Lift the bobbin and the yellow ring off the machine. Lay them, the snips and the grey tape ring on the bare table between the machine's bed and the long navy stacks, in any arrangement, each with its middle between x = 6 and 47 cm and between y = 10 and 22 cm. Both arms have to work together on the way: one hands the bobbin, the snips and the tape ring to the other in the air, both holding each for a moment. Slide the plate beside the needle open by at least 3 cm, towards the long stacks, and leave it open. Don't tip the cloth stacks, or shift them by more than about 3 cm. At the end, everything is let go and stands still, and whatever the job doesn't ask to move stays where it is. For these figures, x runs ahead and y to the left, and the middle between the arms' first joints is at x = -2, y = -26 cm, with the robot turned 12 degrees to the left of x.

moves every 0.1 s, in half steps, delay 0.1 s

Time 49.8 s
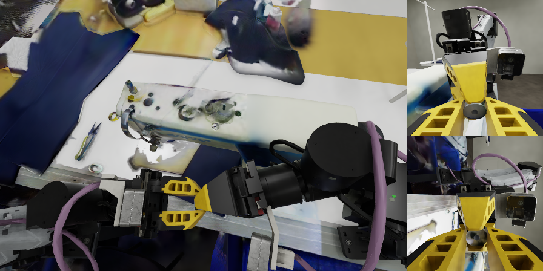C567 R495581252405522479477403500021 L499581253598479501501502400020

L492502497
L492502497
L492502497
L492502497
L492502497
R502502500500500498540 L492502497
R502502500500500498540 L492502497
R525508496499498494524 L467540501487500516490
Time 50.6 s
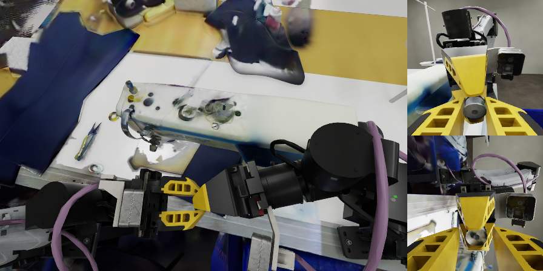C567 R495581252405522478478402500048 L498581253598479501501502400020

R546516491496494489500 L446582506479498531490
R572510491495494491500 L420624522464486553504
R588512493495496491500 L407644538453474568500
R575510501497500493500 L405632540453470570490
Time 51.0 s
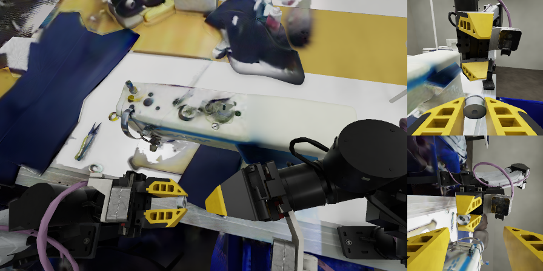C567 R503578251405521477478402500060 L489589254599491506506493400020

R552506504498502498500 L407626536453470568490
R526516504 L408628532451470567504
R510528503497500491500 L405632528449470567500
R504532503496500489500 L397624527449470569490
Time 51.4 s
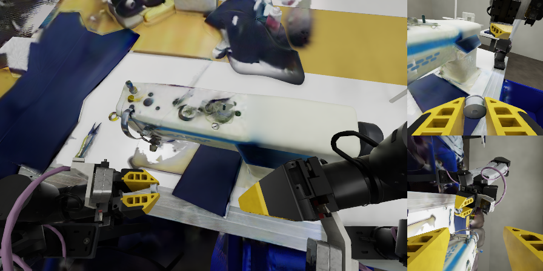C567 R511574252404519479481402499060 L475597261597515521524480405020

R502530502497500491500 L391610526449470567490
R500528502497500493500 L381592534451464567504
R500524502497500493500 L373582535451462569500
R500522502497500493500 L363580546450456573490
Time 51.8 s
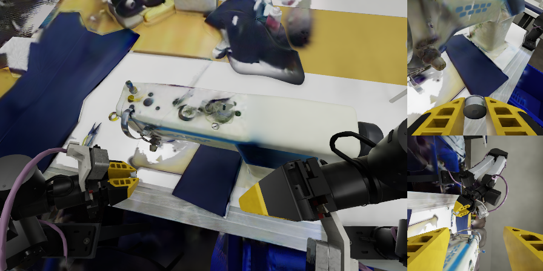C567 R511575252404520478480402499060 L460608268584542533547472417020

R500516502 L356582555448452577490
R498514502 L347586563447448579504
R498510500 L342582569447444579500
R500506500 L350576568450446575490
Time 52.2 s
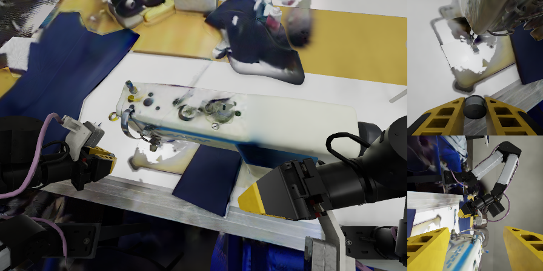C567 R511577252405522478478403500060 L436620283546580539582478447020

L356570569450448573490
L393566554453462556504
L425568543455472540500
L461566516460486522490
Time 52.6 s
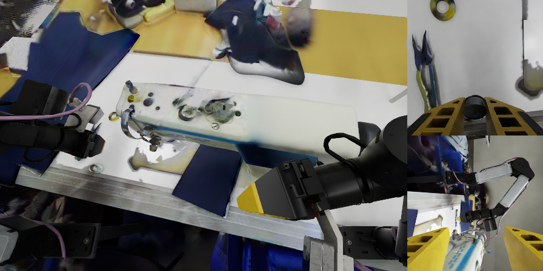C567 R511578252405523478477403501060 L418632296509597522596497474020

L484564500464494513490
L492550489471498508504
L494542489475498506500
L494524489481498505500
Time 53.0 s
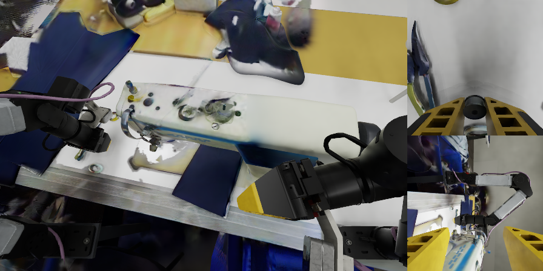C567 R511578252405523478477403501060 L415642298502600507597499477020

L493512491487498504490
L493506491490498502490
L494504489491498503504
L494504489491498503500
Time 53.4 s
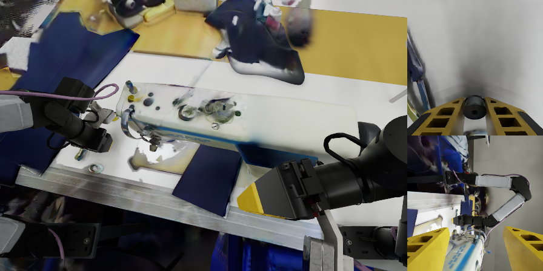C567 R511578252405523478477403501060 L416644298502600504597499477020

L494504489490498502500
L494504489491498503490
L494504489491498503490
L496502489494498501504
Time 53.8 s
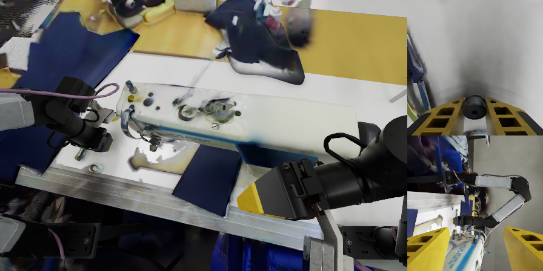C567 R511578252405523478477403501060 L415644298501600502597499478020

L497502493
hold
L500500500500500500490
hold
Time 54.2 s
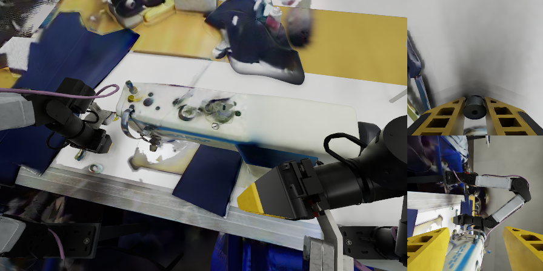C567 R511578252405523478477403501060 L415645297501600500598499478020

L500500502502500500504
L500500502502500500514
L500498502502500500514
L515474494506498489510
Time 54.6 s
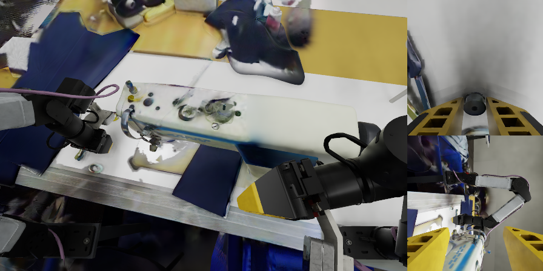C567 R511578252405523478477403501060 L415645297501600500598499478028

L529450484512496477500
L580436492495492453500
L628436499476490432500
L645464520460494429500
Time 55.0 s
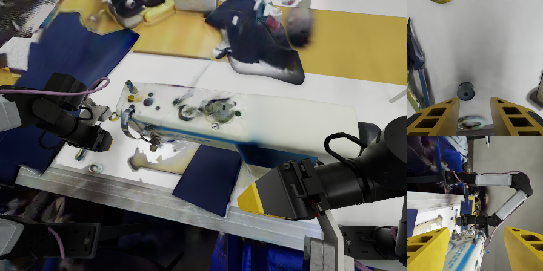C567 R511578252405522478477403500060 L420638297512599503598489481033

L641484532457498435500
L603500526468500457500
L568506521480502475500
L538500506490502484500
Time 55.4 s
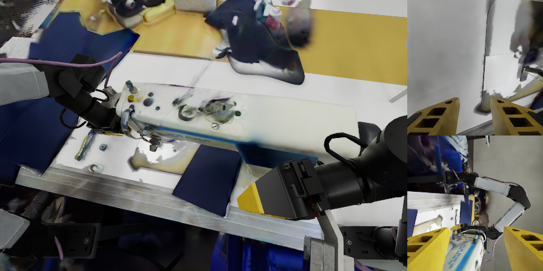C567 R511578252405522478477403500060 L437636306537592489592462487033

L522496499494502489500
L516494490495502491500
L515496492495502493500
L513496492497502493500
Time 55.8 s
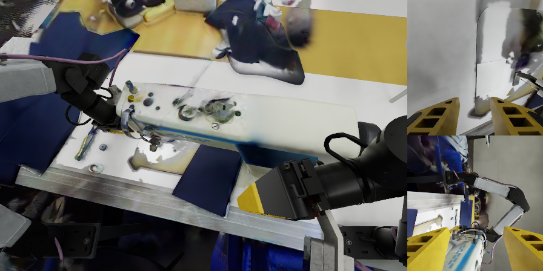C567 R511578252405522478477403500060 L439637307540591487590459488033

L513496494497502493500
L511498494497502495500
L509498493
L507500497
